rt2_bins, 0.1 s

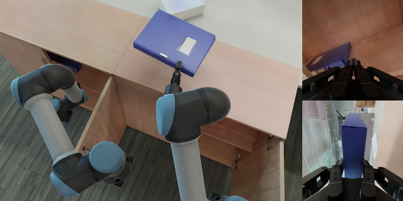R 493 148 171, 98 18 0, 0 0 -100, 35. L 404 755 -318, 96 20 -17, 12 -90 -42, 1. Camera -133 15 1213, 37 16 -91, 39 -92 0

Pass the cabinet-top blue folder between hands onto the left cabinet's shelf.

0 128 128 128 128 128 128 255 127 124 137 131 130 128 132
